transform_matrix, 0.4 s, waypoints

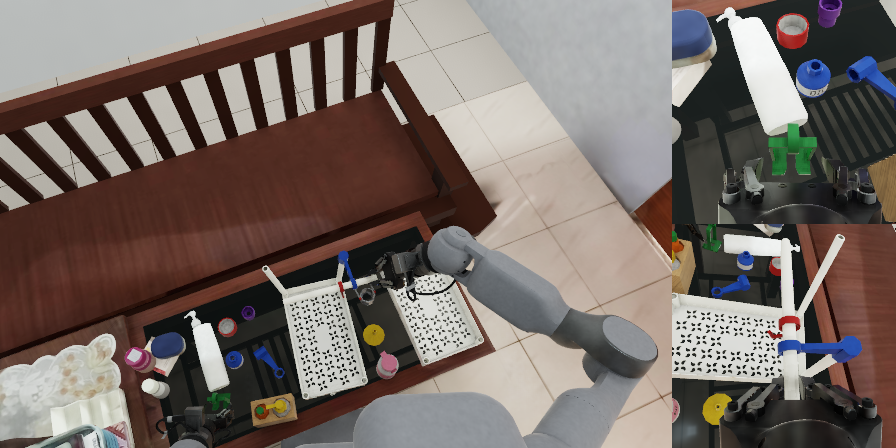R 487 -34 276, 10 54 -84, 94 22 25, 15. L 217 390 43, 49 0 -87, 0 -100 0, 66. Camera 65 52 1461, 44 -1 -90, -3 -100 -1
right matrix: -0.320 0.942 0.096 0.487 0.811 0.221 0.541 -0.034 0.489 0.252 -0.835 0.276; gripper: 0.015
left matrix: 0.871 0.000 0.492 0.217 0.001 -1.000 -0.001 0.390 0.492 0.002 -0.871 0.043; gripper: 0.066

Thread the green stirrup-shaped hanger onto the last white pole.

right matrix: -0.320 0.942 0.096 0.487 0.811 0.221 0.541 -0.034 0.489 0.251 -0.835 0.276; gripper: 0.000
left matrix: 0.868 0.002 0.497 0.228 0.003 -1.000 -0.001 0.391 0.497 0.003 -0.868 0.031; gripper: 0.067
